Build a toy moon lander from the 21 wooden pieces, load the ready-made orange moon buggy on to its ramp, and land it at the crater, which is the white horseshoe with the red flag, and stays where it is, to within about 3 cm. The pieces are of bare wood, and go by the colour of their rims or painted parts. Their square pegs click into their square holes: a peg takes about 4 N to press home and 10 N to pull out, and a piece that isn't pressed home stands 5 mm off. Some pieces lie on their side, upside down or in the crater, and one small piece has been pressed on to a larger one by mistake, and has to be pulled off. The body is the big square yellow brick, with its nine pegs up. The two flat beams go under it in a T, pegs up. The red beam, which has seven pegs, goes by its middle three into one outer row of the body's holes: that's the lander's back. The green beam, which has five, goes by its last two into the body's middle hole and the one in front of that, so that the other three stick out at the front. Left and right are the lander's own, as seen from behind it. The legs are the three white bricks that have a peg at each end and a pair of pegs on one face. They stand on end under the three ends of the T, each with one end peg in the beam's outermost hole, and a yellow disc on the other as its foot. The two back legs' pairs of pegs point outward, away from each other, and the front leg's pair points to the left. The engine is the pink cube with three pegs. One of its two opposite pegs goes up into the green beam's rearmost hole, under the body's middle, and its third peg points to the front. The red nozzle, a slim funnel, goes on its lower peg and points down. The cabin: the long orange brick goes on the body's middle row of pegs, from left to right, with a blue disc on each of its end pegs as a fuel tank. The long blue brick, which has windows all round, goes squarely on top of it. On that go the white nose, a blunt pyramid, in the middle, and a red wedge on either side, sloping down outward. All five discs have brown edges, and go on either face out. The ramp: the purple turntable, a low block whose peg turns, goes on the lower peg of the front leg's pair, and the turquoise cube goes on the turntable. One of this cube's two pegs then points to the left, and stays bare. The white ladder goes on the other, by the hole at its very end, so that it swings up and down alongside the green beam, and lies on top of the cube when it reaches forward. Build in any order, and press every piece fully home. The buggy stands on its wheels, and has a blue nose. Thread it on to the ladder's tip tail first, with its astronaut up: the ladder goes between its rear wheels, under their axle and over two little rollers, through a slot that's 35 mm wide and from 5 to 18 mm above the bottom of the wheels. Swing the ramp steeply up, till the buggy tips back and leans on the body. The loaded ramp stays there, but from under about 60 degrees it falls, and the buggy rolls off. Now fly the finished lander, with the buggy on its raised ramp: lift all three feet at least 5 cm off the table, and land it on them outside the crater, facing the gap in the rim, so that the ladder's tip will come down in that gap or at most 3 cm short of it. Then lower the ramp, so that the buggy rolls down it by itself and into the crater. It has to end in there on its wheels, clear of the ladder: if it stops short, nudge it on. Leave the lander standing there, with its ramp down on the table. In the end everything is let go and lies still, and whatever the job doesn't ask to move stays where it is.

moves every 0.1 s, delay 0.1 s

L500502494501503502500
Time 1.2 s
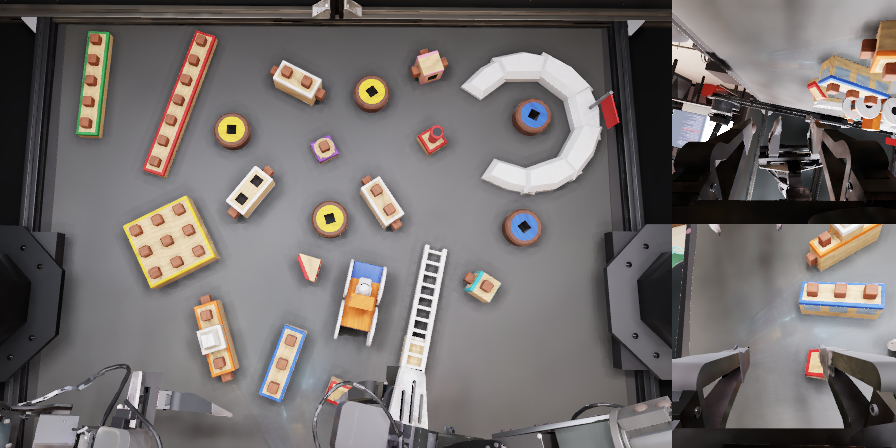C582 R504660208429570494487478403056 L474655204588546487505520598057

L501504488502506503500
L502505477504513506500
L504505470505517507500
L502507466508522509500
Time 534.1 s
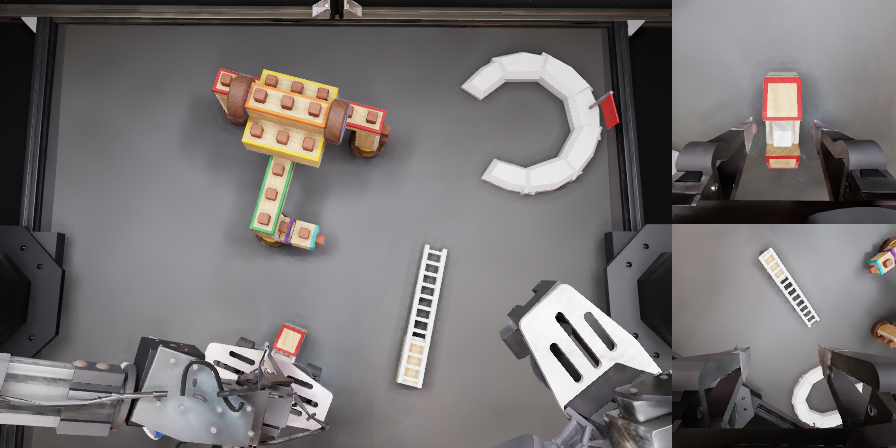C582 R546613236486599504565512425055 L487672224501600500593499464055

L499508500
L500508500
L500507500
L500507500
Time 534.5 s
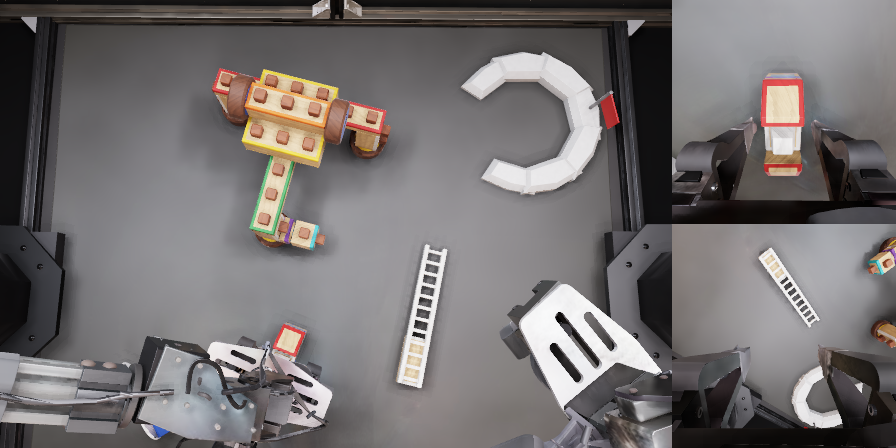C582 R546613236486599504565512425055 L487674224501600500593499464055

L499506500
L500504500
hold
hold
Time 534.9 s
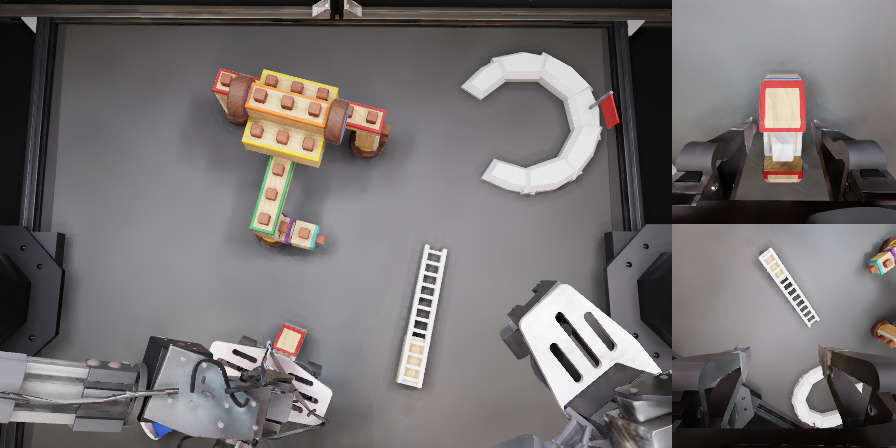C582 R546613236486599504565512425055 L487676224501600500593499464055

hold
hold
L500501500500500500460
L500500500500500500460
L500500501500500500460
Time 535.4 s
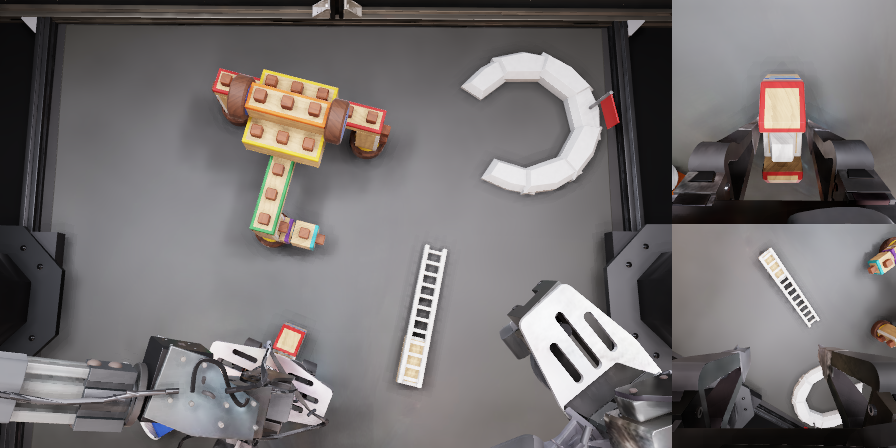C582 R546613236486599504565512425055 L487676224501600500593499464031

L499500500500500500469
L500500500500500500469
L499501501500500500469
L500493500
L500485499
L505471505500496499490
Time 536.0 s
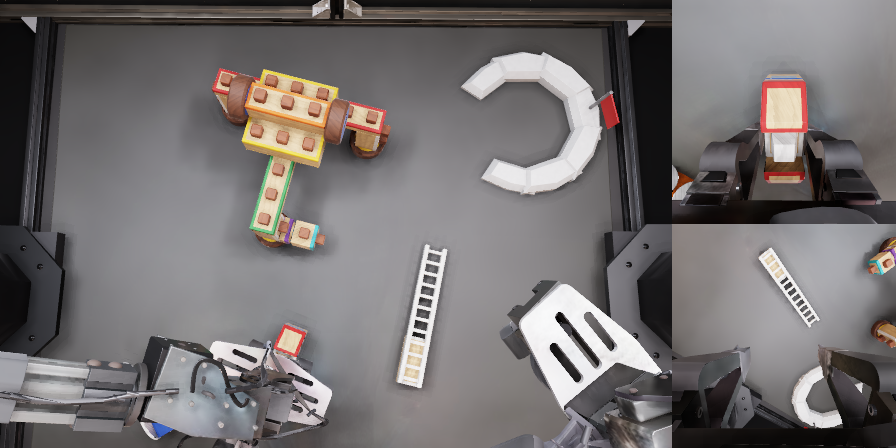C582 R546613236486599504565512425055 L486676224499600501593501464031

L511457510499492498490
L523448526499481497490
L531446541499471496490
L533449553499465496490
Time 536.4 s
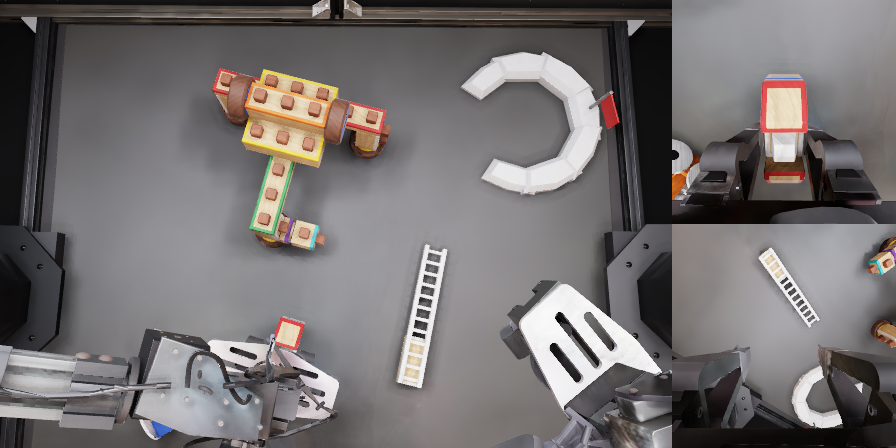C582 R546613236486599504565512425055 L490664231498600501598502482031

L530452557499464496490
L525456560499464497490
L520460561499464498490
L515460563499464498490
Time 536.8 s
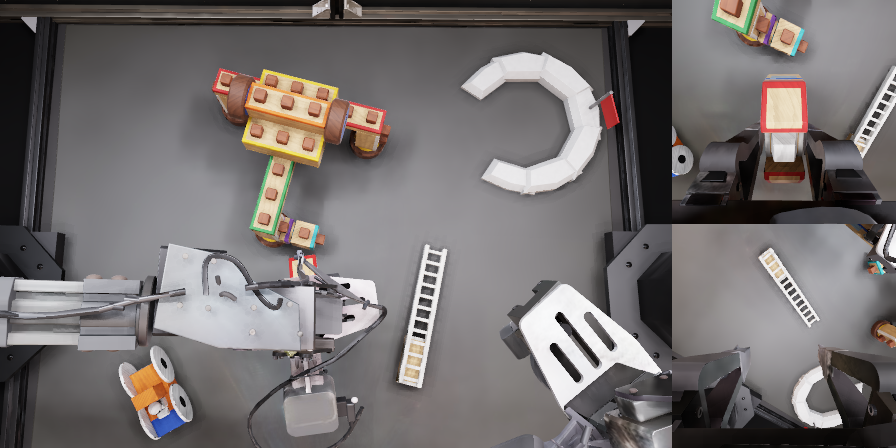C582 R546613236486599504565512425055 L498650251499600500597501526031

L511460564500464498490
L505460564500464498490
L501459564500464498490
L495459562500465497490
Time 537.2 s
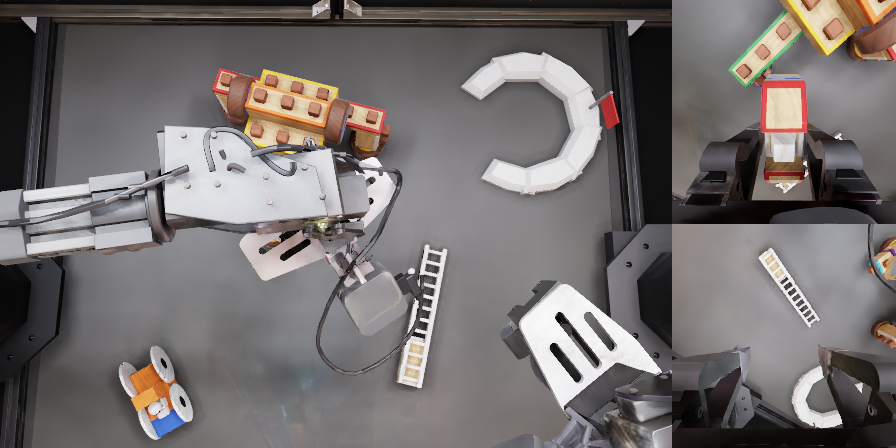C582 R546613236486599504565512425055 L499638272499600500576501565031

L491461562500466498490
L489465553500470497490
L488469548501473498490
L488476539501477498490
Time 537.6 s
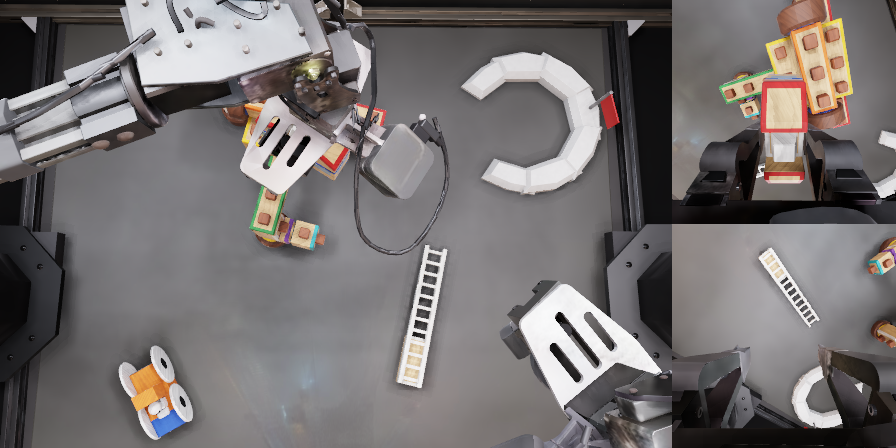C582 R546613236486599504565512425055 L494628291498600500546501589031

L489483534501480498490
L491493526501485497490
L494502520501489497490
L496507512501494498490
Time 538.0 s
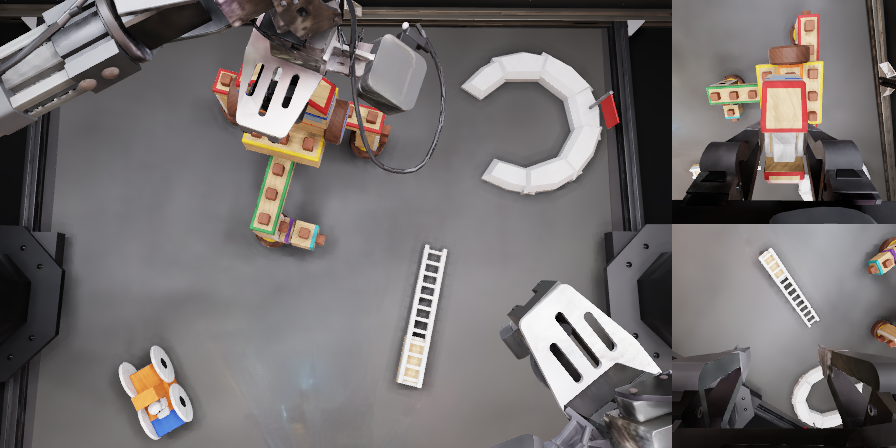C582 R546613236486599504565512425055 L491628299499600500528500596031

L498508506501497498490
L499504503
L499500502
L499496502
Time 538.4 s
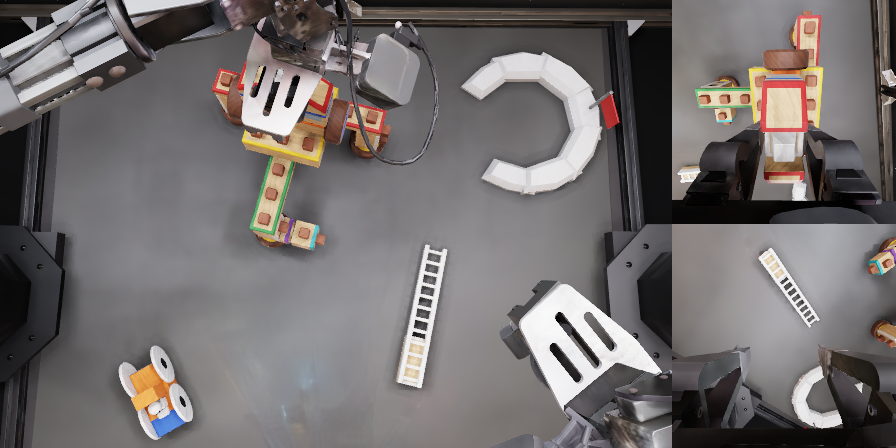C582 R546613236486599504565512425055 L491632300499600500526500597031

L499495503
L498495503
L499494503
L498495503
L499495503
L499495503
L499495503
L499495502
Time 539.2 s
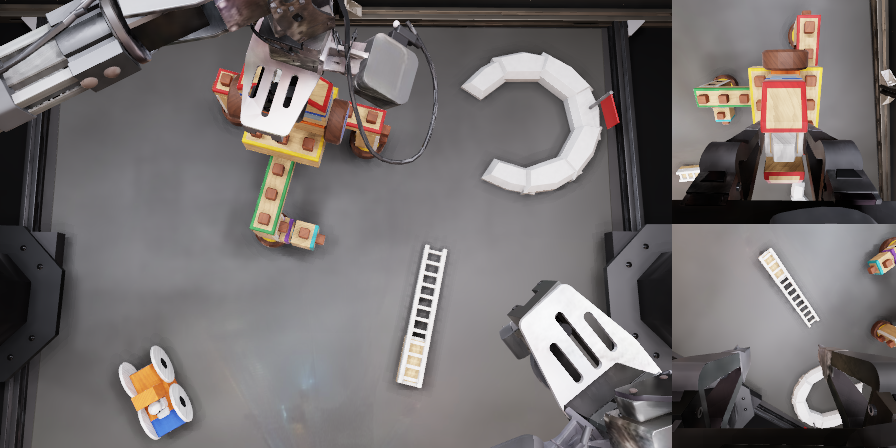C582 R546613236486599504565512425055 L490632301500600500525500597031

L500495501
L500495500
L500496499
L501497499
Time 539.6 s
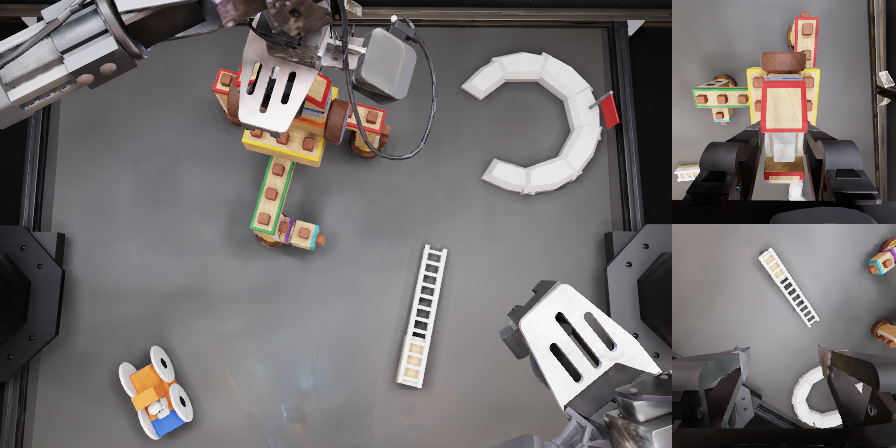C582 R546613236486599504565512425055 L490631301500600501525499597031

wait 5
L500500500
L499501500499501501490
L499501500
hold
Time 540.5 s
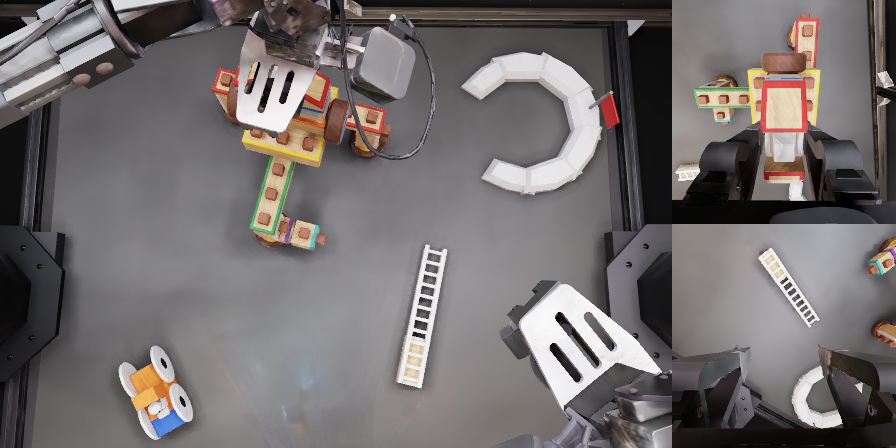C582 R546613236486599504565512425055 L490631301500600500525500597031

L501504501
L501506501500500501490
L501508502499500502490
L501511501499501503490
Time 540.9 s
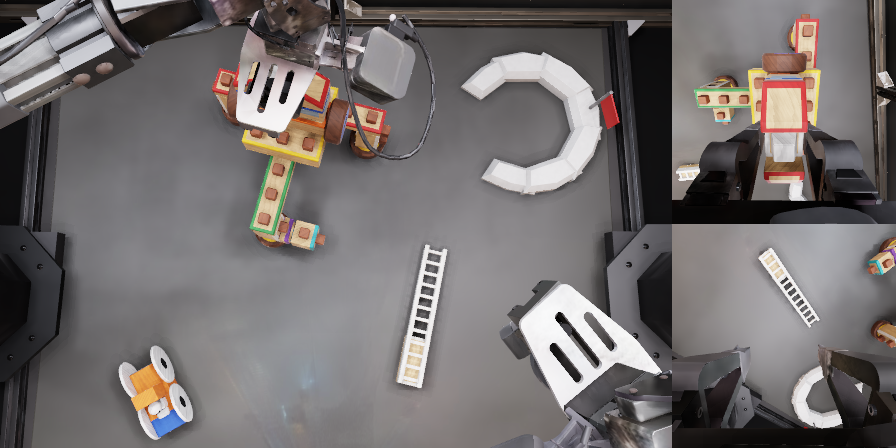C582 R546613236486599504565512425055 L490631301499600500525500597031

L502511501
L502509501
L502508501
L501507501
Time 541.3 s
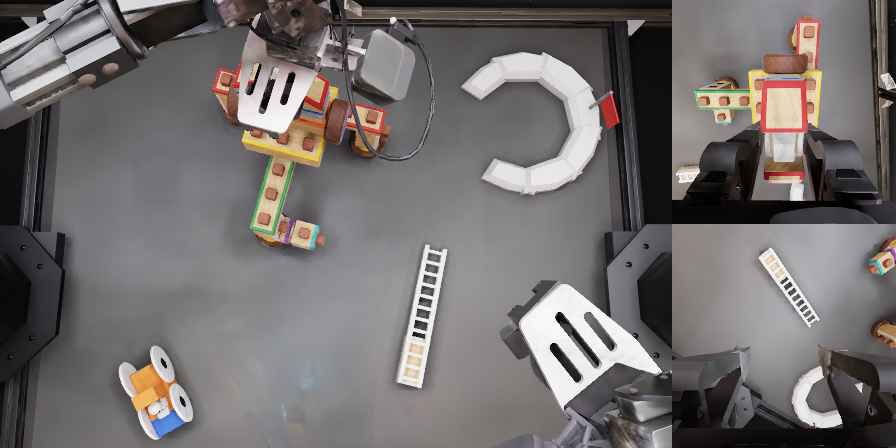C582 R546613236486599504565512425055 L490632301499600500525500597031

L502507501
L502507501
L502507501
L500506501
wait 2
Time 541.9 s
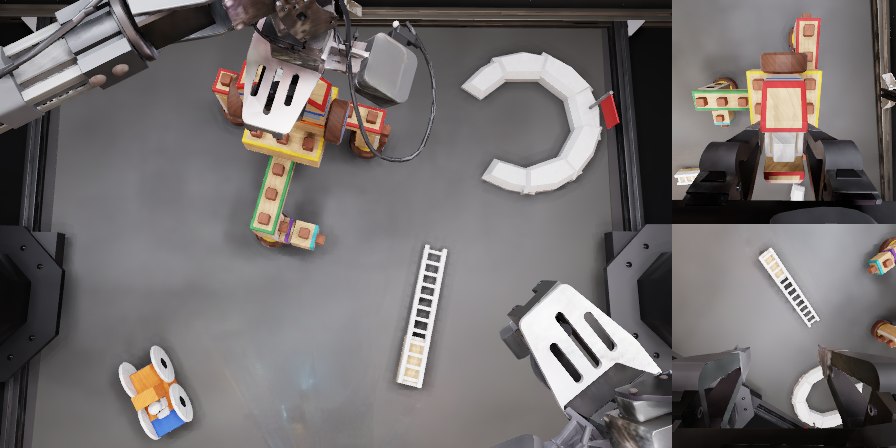C582 R546613236486599504565512425055 L490633301498600499525501597031

hold
L499509500499500501490
L498517499
L496525499498499503490
L495531499498499504490
L496529498497499505490
L495524499497499505490
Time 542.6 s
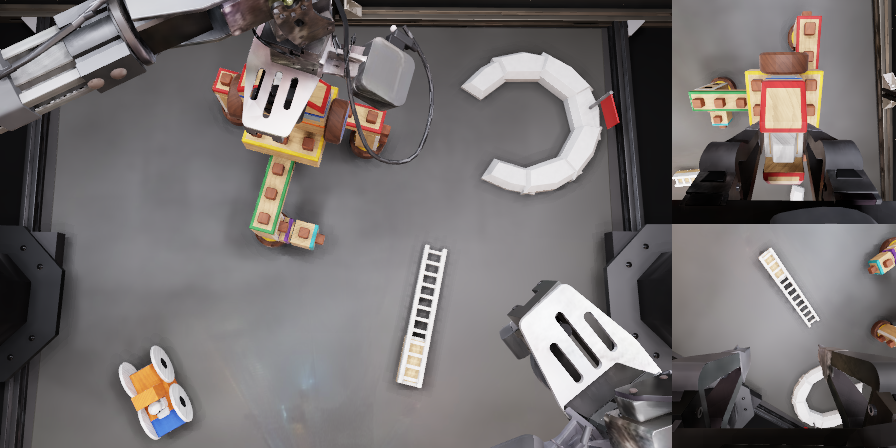C582 R546613236486599504565512425055 L490635301499600500525500597031

L496523499498499506490
L497523499498499507490
L496524498497499505490
L494524498496499501490
